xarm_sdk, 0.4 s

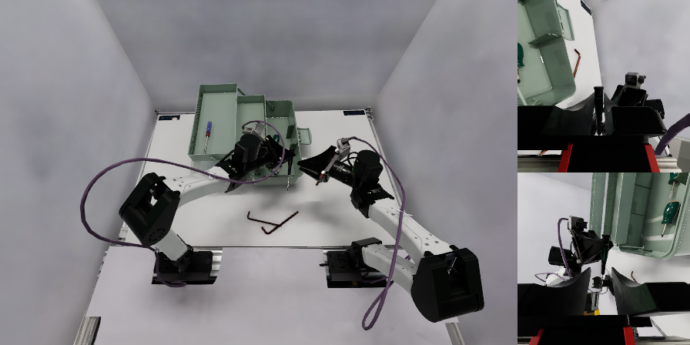R 270 -113 238, 62 77 -14, 12 -28 -95, 40. L 321 -76 223, 58 -77 -25, -12 -39 91, 17. Camera -119 23 854, 51 2 -86, 0 -100 -2
right.set_servo_cartesian([270.4, -112.6, 237.6, -98.7, -15.6, -36.4])
right.set_gripper_position(417)
left.set_servo_cartesian([321.1, -76.0, 223.1, 105.4, -18.9, 31.9])
left.set_gripper_position(178)

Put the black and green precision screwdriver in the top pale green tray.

right.set_servo_cartesian([265.5, -156.9, 213.2, -116.3, -11.9, -33.0])
right.set_gripper_position(422)
left.set_servo_cartesian([320.6, -65.4, 232.7, 106.7, -19.4, 31.4])
left.set_gripper_position(21)
